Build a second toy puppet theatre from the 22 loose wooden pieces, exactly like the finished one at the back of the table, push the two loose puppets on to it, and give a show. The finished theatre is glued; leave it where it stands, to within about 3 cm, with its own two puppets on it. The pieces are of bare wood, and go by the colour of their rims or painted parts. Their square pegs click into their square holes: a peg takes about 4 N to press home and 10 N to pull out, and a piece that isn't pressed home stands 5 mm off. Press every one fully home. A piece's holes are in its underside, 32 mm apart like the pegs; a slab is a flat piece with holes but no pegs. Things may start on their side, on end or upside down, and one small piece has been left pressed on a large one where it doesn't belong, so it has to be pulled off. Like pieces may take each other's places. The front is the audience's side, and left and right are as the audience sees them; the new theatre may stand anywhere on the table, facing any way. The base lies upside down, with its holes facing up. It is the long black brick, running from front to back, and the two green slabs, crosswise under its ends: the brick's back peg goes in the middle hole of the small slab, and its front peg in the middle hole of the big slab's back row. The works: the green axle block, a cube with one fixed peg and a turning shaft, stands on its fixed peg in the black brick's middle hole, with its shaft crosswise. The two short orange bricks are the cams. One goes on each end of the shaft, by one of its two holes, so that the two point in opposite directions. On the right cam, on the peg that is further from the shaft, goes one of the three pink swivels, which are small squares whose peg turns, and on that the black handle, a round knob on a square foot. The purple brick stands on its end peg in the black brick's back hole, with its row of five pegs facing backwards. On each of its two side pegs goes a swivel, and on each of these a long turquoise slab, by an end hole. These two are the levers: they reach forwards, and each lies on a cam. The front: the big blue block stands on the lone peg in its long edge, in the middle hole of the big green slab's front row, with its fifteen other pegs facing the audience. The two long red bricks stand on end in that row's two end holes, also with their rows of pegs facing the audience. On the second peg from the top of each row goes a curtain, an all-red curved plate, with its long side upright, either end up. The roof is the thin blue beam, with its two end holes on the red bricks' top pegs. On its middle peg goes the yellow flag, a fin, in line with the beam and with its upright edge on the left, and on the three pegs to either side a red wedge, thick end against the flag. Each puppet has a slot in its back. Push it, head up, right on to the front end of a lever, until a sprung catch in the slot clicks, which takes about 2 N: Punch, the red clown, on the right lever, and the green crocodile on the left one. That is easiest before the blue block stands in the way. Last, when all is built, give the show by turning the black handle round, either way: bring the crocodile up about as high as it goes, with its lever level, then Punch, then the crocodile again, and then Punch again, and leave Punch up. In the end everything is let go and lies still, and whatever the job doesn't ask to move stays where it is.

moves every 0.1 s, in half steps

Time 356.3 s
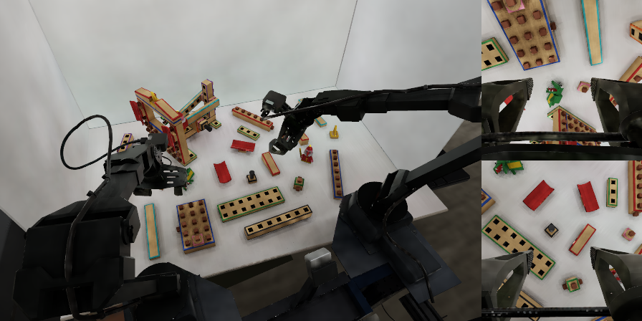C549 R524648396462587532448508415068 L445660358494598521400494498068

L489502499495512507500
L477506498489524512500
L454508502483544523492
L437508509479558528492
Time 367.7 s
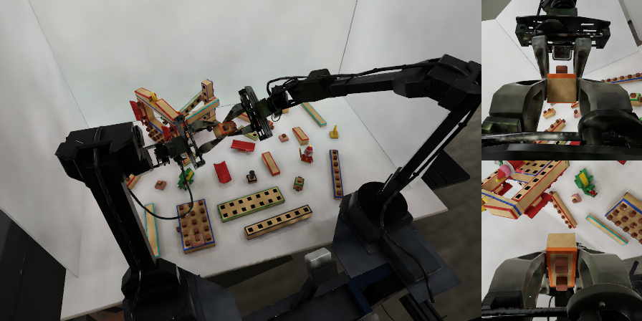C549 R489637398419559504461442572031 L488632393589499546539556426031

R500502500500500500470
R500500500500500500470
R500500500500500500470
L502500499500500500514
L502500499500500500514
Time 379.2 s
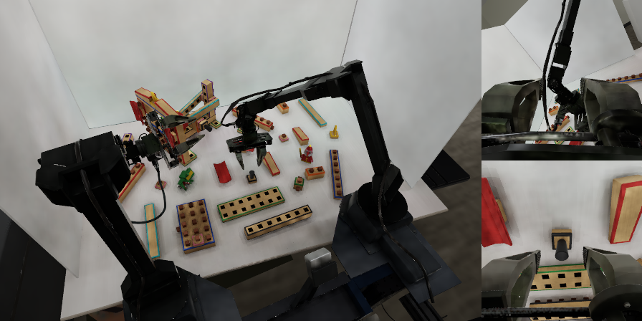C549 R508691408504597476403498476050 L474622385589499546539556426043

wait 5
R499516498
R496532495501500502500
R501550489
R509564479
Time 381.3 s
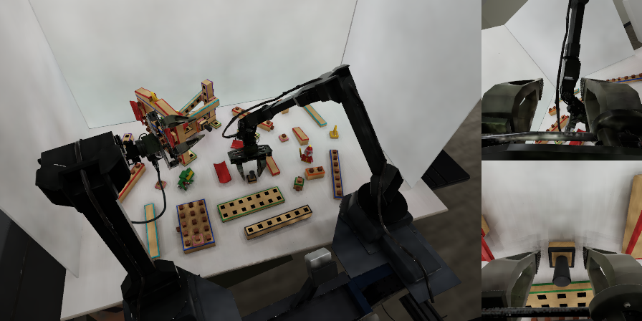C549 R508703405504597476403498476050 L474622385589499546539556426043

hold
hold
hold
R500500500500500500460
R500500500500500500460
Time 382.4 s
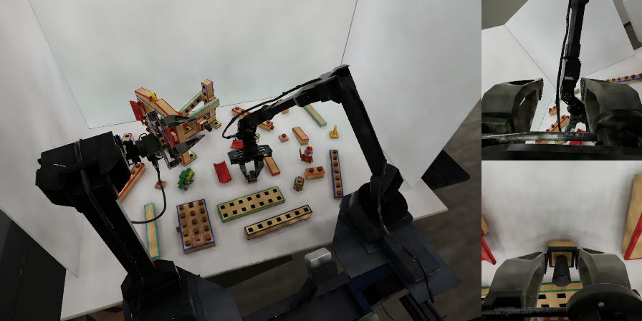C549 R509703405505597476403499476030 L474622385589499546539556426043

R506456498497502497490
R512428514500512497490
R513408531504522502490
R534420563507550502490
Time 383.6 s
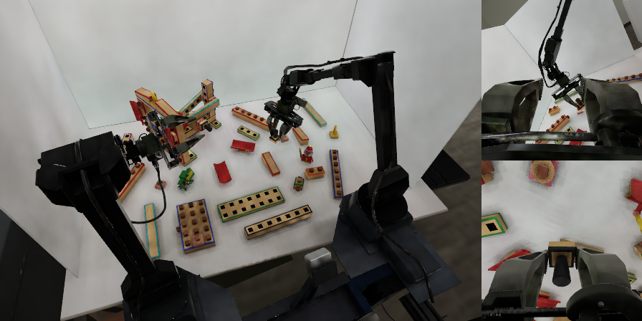C549 R534685440483597484437501577030 L474622385589499546539556426043

R572492617510576505490
R559520589507556505490
R546544569507538505490
R525550539503518503490
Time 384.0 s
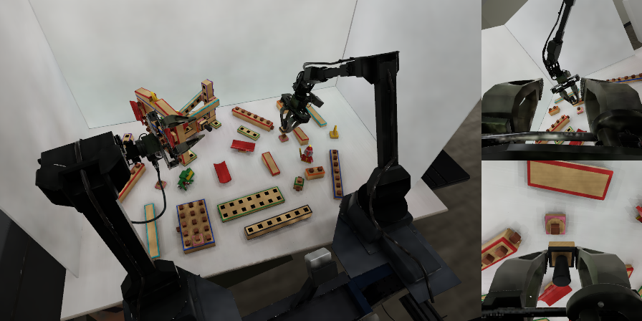C549 R544690453477597493463498593030 L474622385589499546539556426043

R513548518501508502490
R506528513
R505510515
R506498513
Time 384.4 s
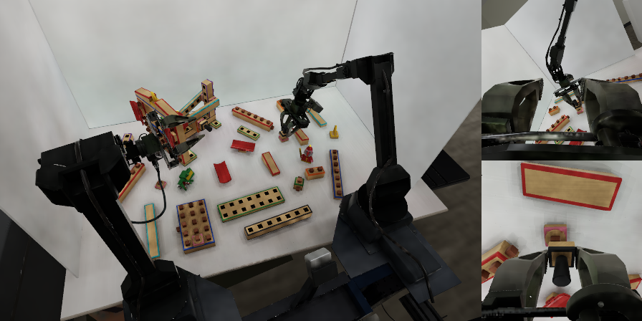C549 R544695453477597493464499593030 L474622385589499546539556426043

R506496513
R505494515
R505496512
R505496509
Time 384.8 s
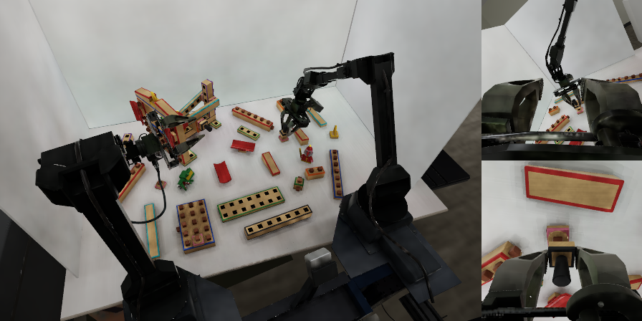C549 R545695454477597494465498594030 L474622385589499546539556426043

R504498505
R501498504
hold
hold
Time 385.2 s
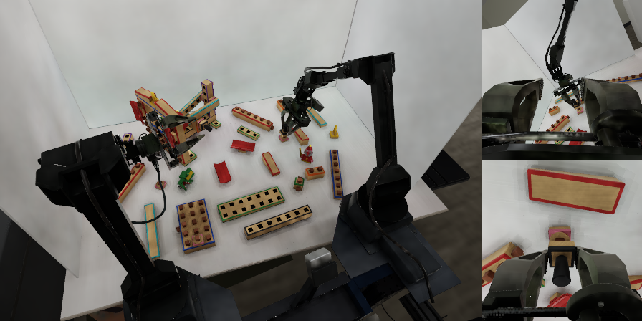C549 R545694455477597494465497594030 L474622385589499546539556426043

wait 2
R498502501
R498506504
R498506501
R498506501
R499504498
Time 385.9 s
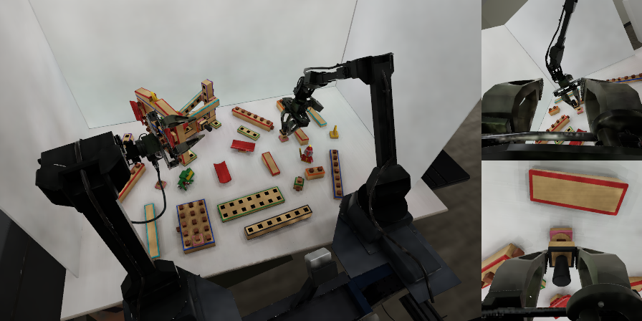C549 R545695455477597494465497594030 L474622385589499546539556426043

R499504498
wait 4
R499504498
hold
R499504498
R499504498
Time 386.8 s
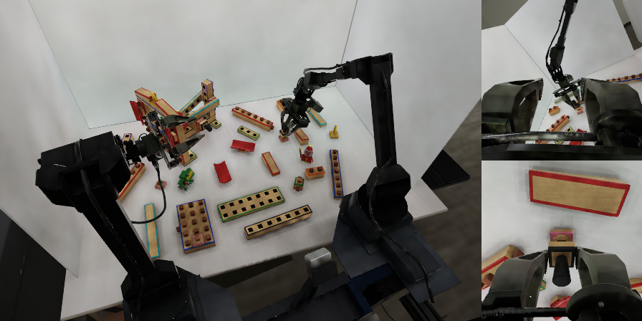C549 R545696455477597494465497594030 L474622385589499546539556426043

R502504499
R502504499
R499506498
R499504498
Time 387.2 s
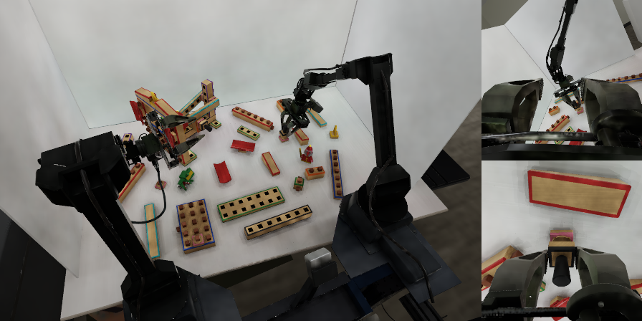C549 R545697455477597494465497594030 L474622385589499546539556426043

R500504500
R502504499
R499504498
R499504498
R499506498
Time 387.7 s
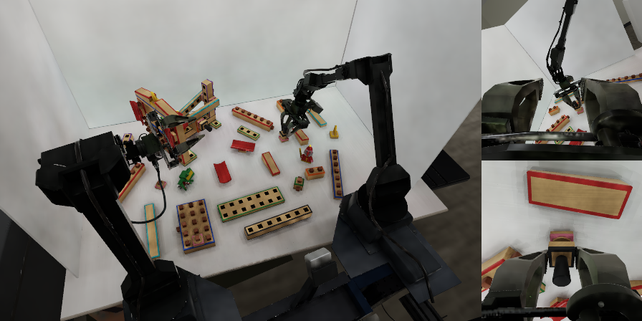C549 R545697455477597494465497594030 L474622385589499546539556426043

R499506498
R499504498
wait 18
R502508499
R502514496
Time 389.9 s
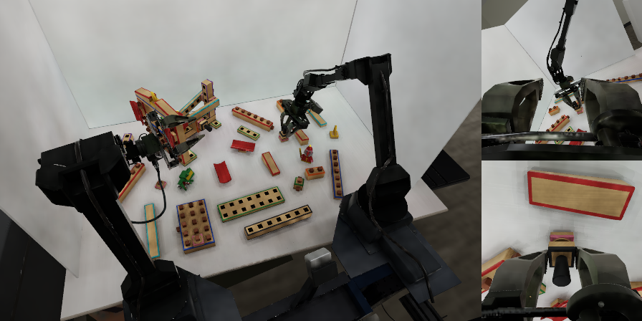C549 R545698456476597495465497594031 L474622385589499546539556426043

R503518492497500500490
R504522486
R505522485494500500490
R504522483493498498490
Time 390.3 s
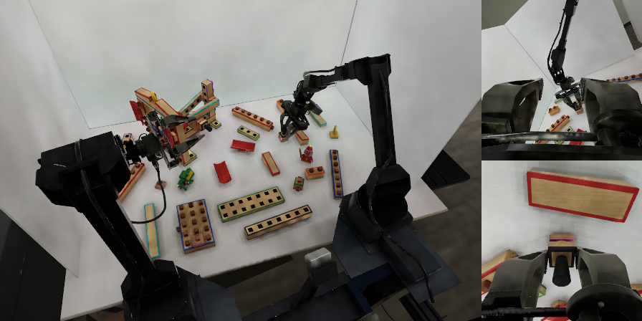C549 R545699456476597495466496594031 L474622385589499546539556426043

R506522482493498498490
R506526479492498497490
R506526479492498497490
R506526479492498497490
R507524481492500497490
R507524481495500497490
R505516488
R503510492496500498490
R502506493497500500490
R500502497
R502500496
R500502497
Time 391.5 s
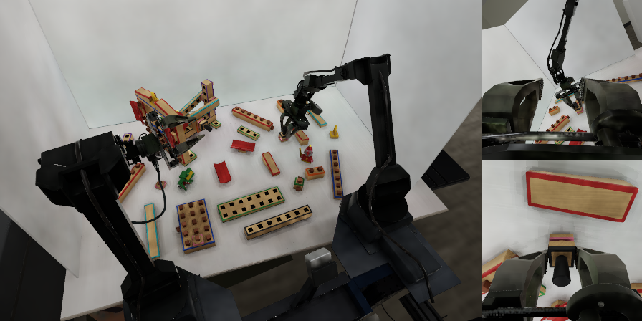C549 R545699455476597494465497594031 L474622385589499546539556426043

hold
hold
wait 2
R502478496
R500456494497500500490
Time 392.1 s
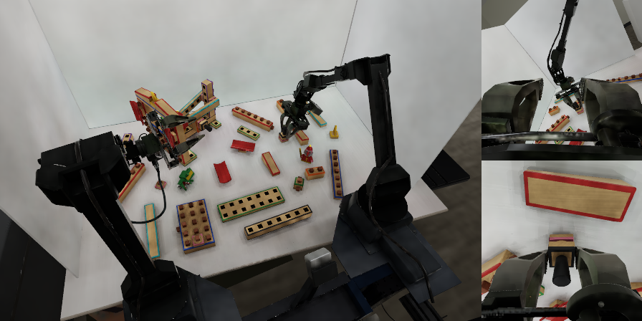C549 R545699455476597492465499594031 L474622385589499546539556426043

R513416478
R525382465
R546370428
R566374399506504500490
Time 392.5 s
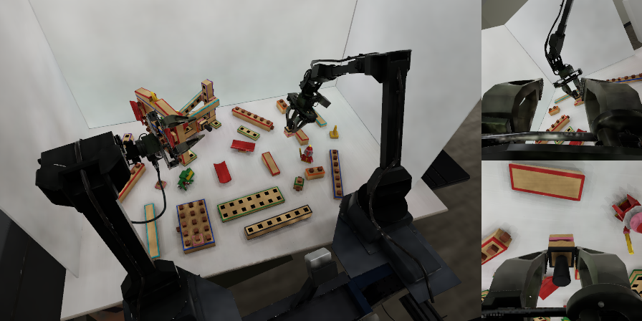C549 R549682445476597491465500594030 L474622385589499546539556426043

R577394384508508501490
R577414378510512499490
R577466375510522499490
R576510374510528502490
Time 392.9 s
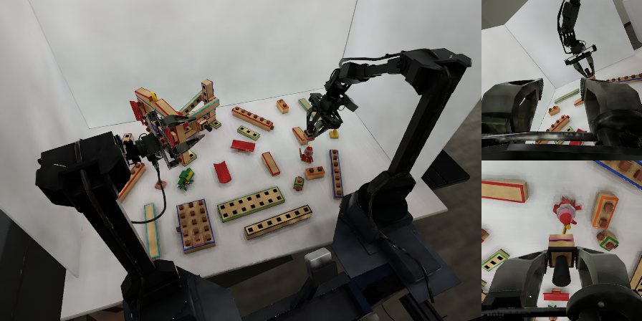C549 R563670424476597499473495596030 L474622385589499546539556426043

R565560391504528502490
R554590409500524500490
R530590434492512499490
R515576453487506500490
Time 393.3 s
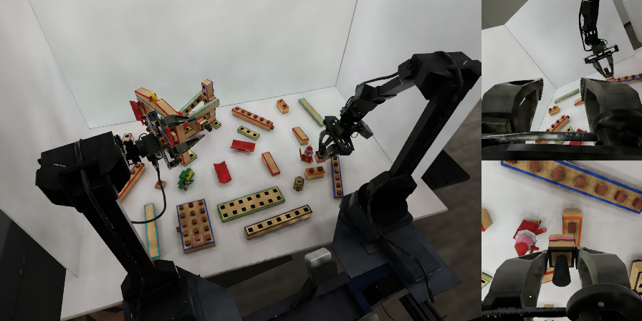C549 R571682411475597502483494598030 L474622385589499546539556426043

R505546469490502501490
R504524480493502501490
R504510489
R504508489
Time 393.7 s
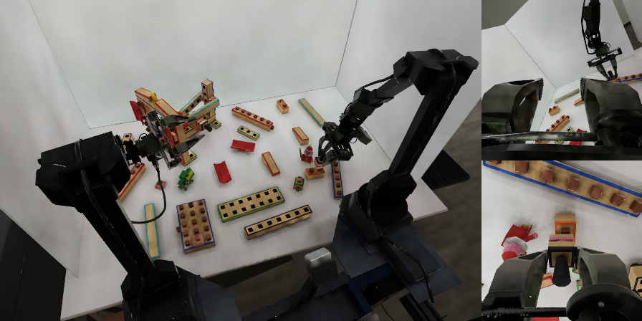C549 R571686409475597499483496598030 L474622385589499546539556426043

R502508490
R503506492
R502506490
R502504493
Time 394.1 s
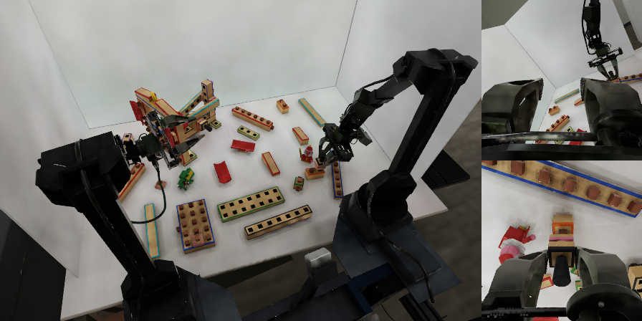C549 R571687408475597498484497599030 L474622385589499546539556426043

R502502496
hold
hold
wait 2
R503502500500496500490
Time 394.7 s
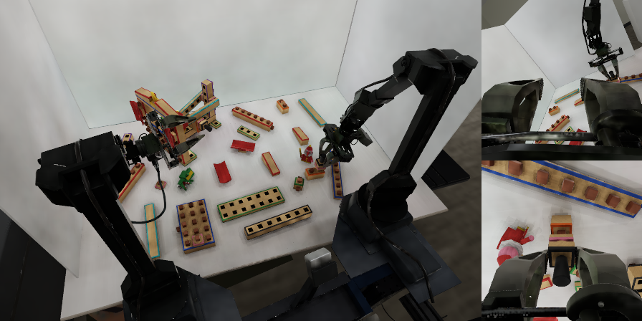C549 R571687408475597498484498599030 L474622385589499546539556426043

R507504502503494500490
R505504503
R504504505
hold
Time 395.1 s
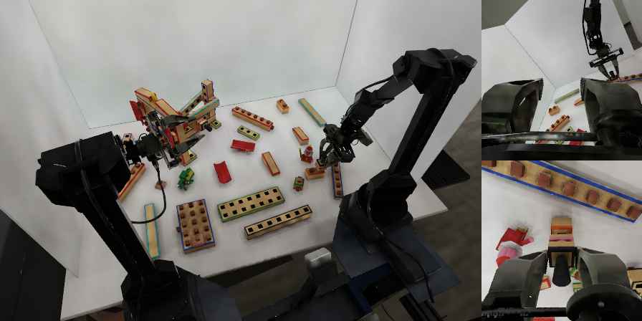C549 R572687408475597498481497598030 L474622385589499546539556426043

R501504502
hold
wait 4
R500502500
hold
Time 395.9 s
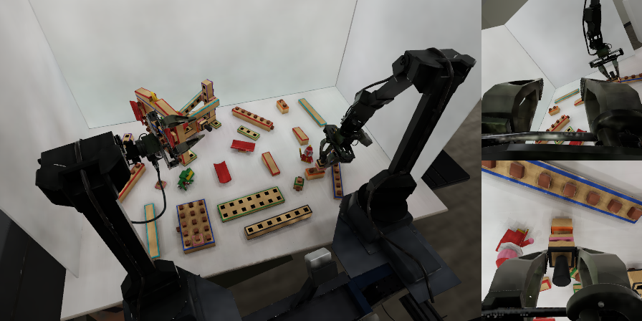C549 R572688408475597498481497598030 L474622385589499546539556426043

R500504500
R498504501
hold
R498502501
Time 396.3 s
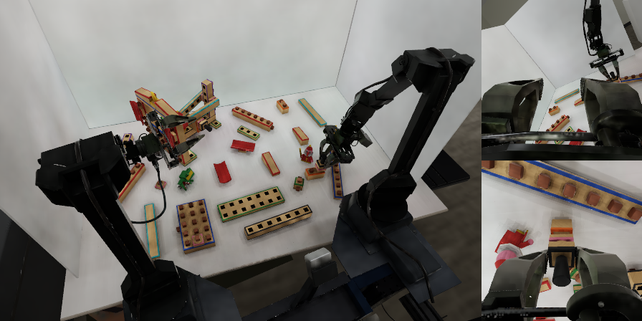C549 R572689408475597498482497598030 L474622385589499546539556426043

R498502501
R498504501
hold
R500504500
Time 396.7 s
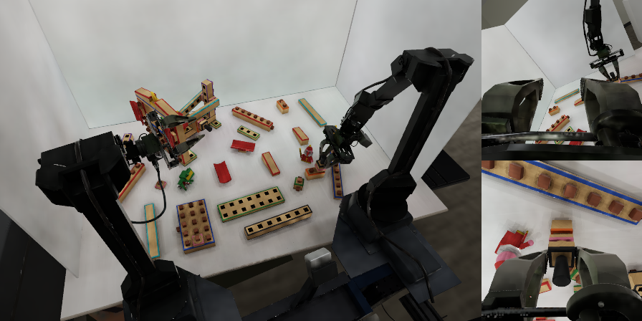C549 R572689408475597498481497598030 L474622385589499546539556426043

R499504498
hold
hold
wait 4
R499506498497500500490
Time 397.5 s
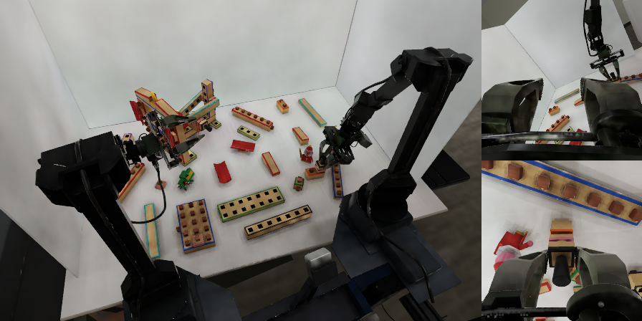C549 R572690408475597498482497598030 L474622385589499546539556426043

R499510498
R499512498
R500514497497500500490
R502510496
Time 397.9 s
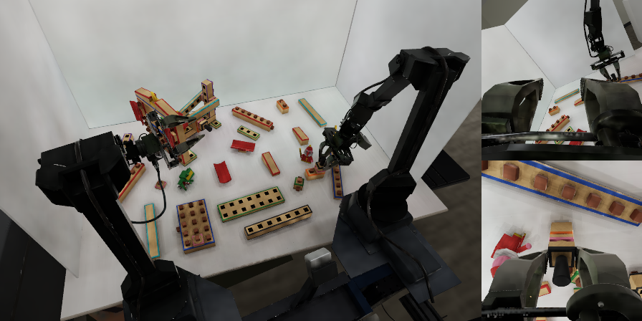C549 R572691408475597498482498598030 L474622385589499546539556426043

R502508496499498498490
R502508496
R502508493
R502508496
R502508496
R502506499
R501504502
R500500503
R500498506502500499490
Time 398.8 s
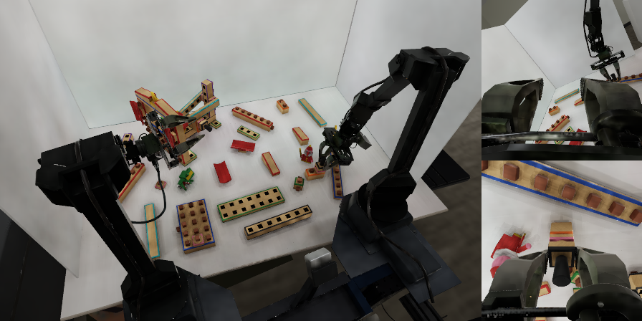C549 R572691408475597497482498598030 L474622385589499546539556426043

R498500504
hold
R500500506
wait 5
R500500503
R500500500498500501490
hold
hold
R500500500500500500514
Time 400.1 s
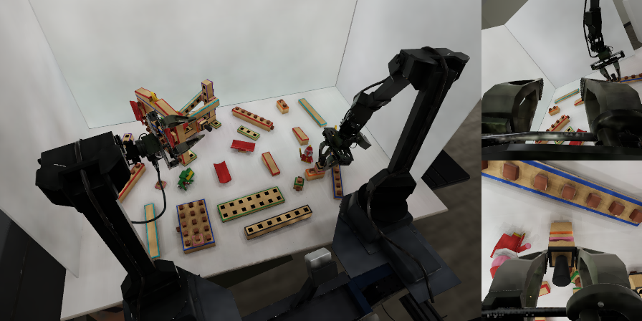C549 R572691408475597497482498598031 L474622385589499546539556426043

R500500500500500500513
R500500500500500500512
hold
hold
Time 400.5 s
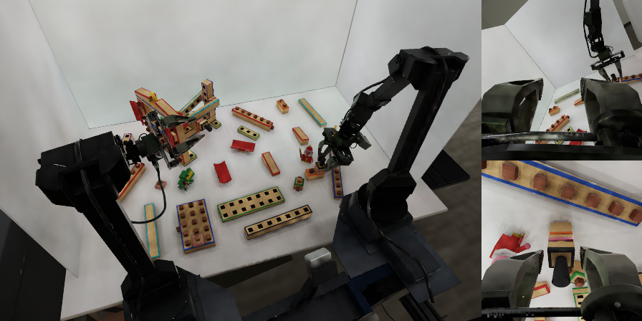C549 R572691408475597497482499598043 L474622385589499546539556426043

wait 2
R505482496496502501500 L512514505509502516500
R509466492493502501500 L523528512517504533500
R516440497 L539544514534512561513
R520424504500502500500 L547550518547520579513
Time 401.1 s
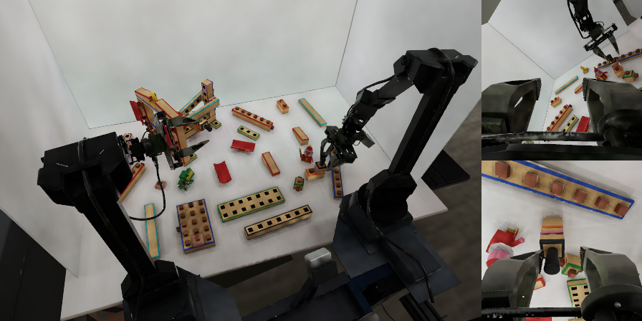C549 R573687405474596492482503598043 L476628386589510545527567431048

R516412513 L547550518560530591514
R513404518 L541548517568538597508
R510420521507500499500 L534542515574546598500
R510436521509500498500 L528538518575552596500
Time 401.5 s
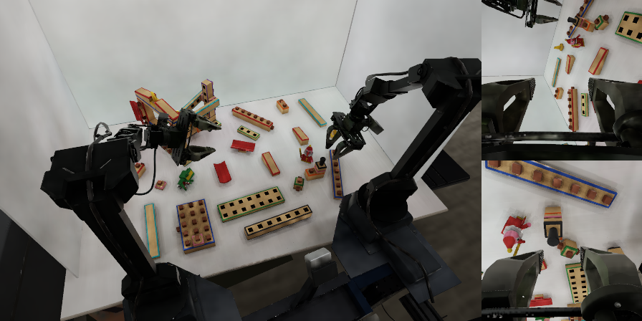C549 R575671406474596493482502598043 L484640389580548536461587469062

R510462521509502498500 L522534516575562594500
R506480519509502498500 L519532513574570592500
R504490517506502498500 L511534509569578589500
R505492515 L508536506563582588500
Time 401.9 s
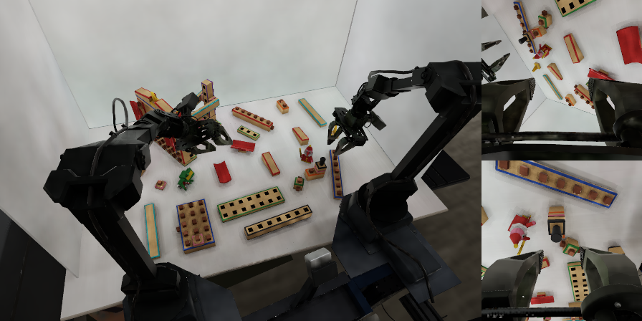C549 R575669407475597495482501598043 L486648390560574530420553529062

R502492514 L501540504557588585500
R500492513 L497542503553592583500
R502494511 L491546502546596581500
R501494510 L490550501541598581500
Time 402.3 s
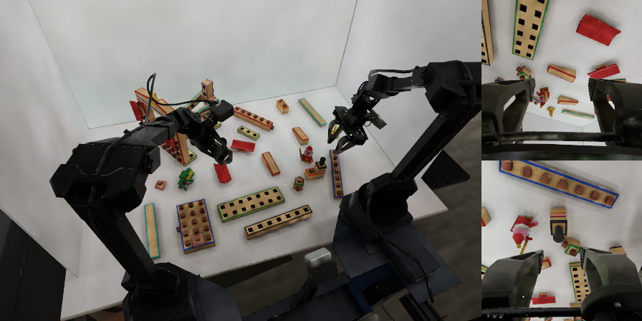C549 R576668408475597496482500598043 L485657389535590527440499580062

R500496506 L489550502535600578500
L488548505532602578500
L489548509530606577500
L492546509526608576500
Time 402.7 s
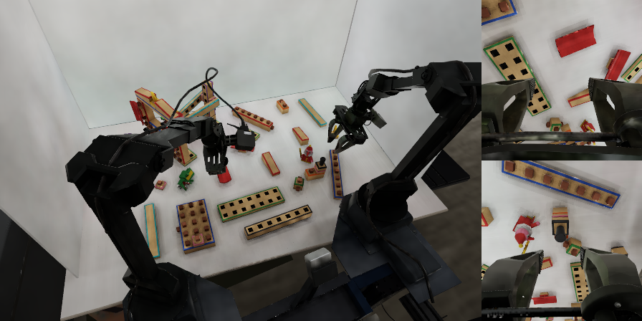C549 R576668408475597496483499598043 L484665390509595531508469595062

L499546514521610574500
L504546520520610572500
L512554532519608568500
L517560538518606567500
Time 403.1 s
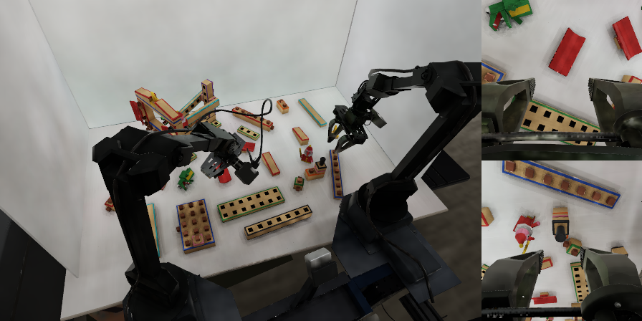C549 R576668408475597496483499598043 L485673395491590542575478563062

L514574546512586553500
L507588552507566542500
L498578547502538524500
L493558543503518513500
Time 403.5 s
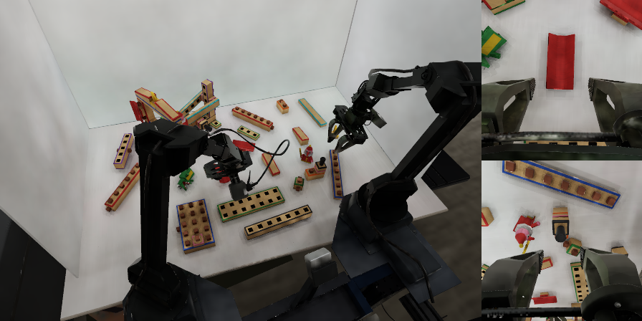C549 R576668408475597496483499598043 L486688401487587547595497532062

L491528529504506505500
L497508518
L502496511
L505494509
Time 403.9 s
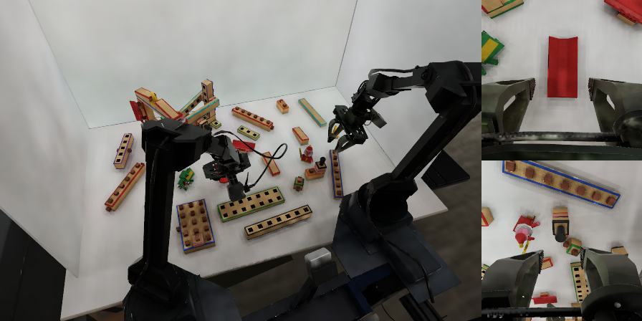C549 R576668408475597496483499598043 L484691403486587548595499531062

L504494507
L505494509
L502496506
L501496504
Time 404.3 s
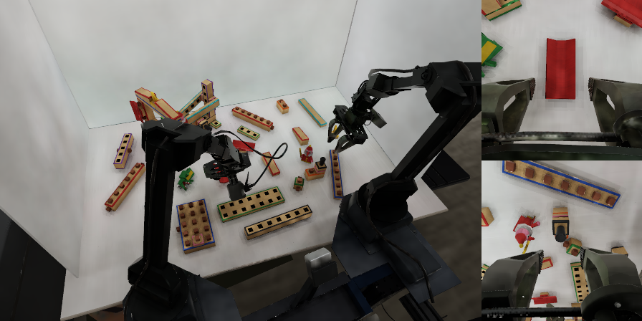C549 R576668408475597496483499598043 L485691404486586549595498530062

L500496503
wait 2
L498512510
L493524519
L490538525
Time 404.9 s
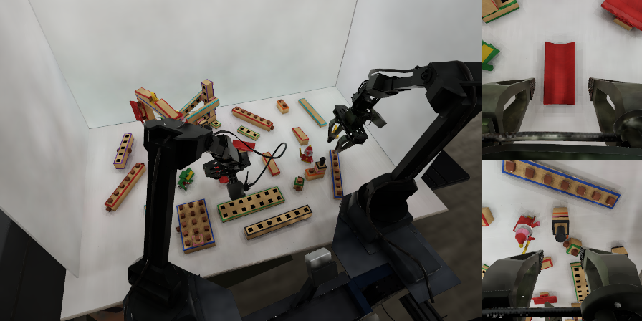C549 R576668408475597496483499598043 L485692405487586549595497530062

L488546526
L490544522
L494540518
L498526510
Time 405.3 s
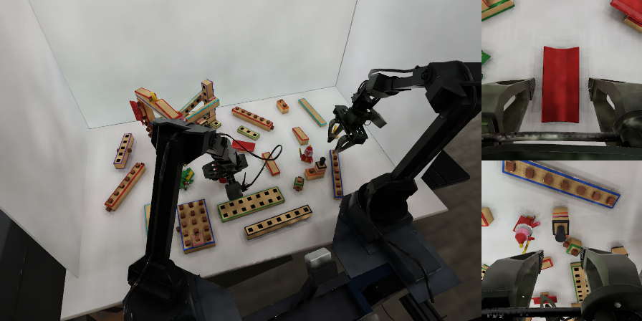C549 R576668408475597496483499598043 L483700410486586549595497531062

L500512503
L500504503
hold
hold
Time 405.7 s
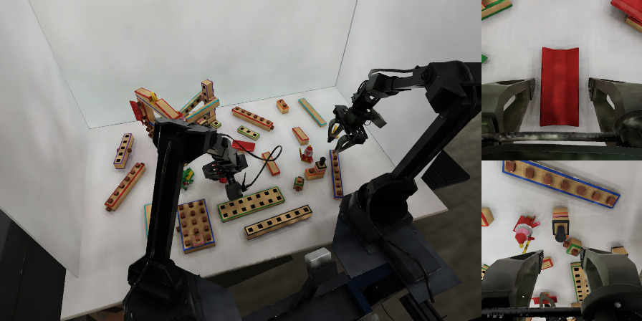C549 R576668408475597496483499598043 L483701410487586549595497531062

hold
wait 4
L502500499500500500460
L502500499500500500460
L500500500498500501460
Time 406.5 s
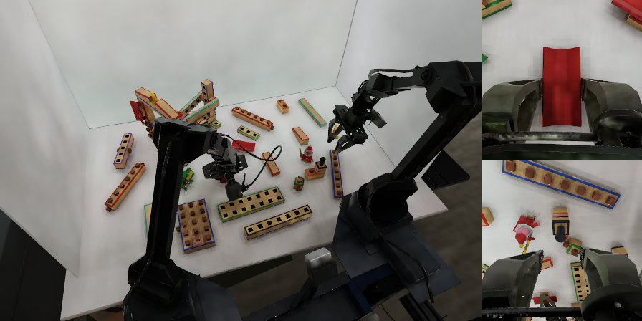C549 R576668408475597496483499598043 L483701410486586549595497531043

L499502498498500501460
L499502498500500500460
L499502498500500500460
hold
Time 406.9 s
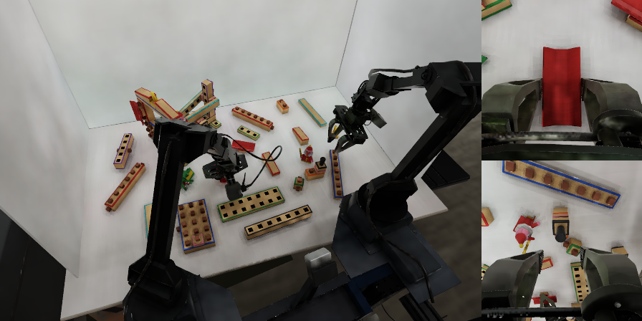C549 R576668408475597496483499598043 L483701410486586549595498530043

hold
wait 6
L495478497498500501490
L492454497497500505490
L474418491498488501490
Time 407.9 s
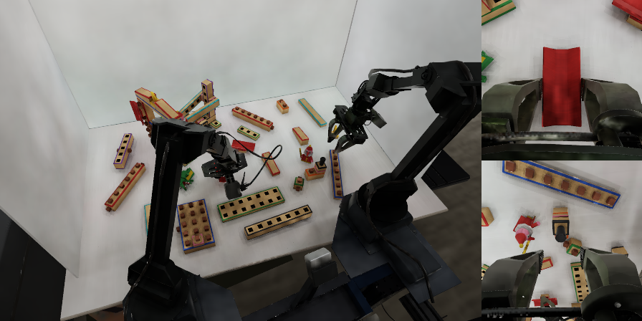C549 R576668408475597496483499598043 L482699410485587548596500530043

L456394485500476497490
L421388470502452493490
L394396454504436489490
L381412439504426489490
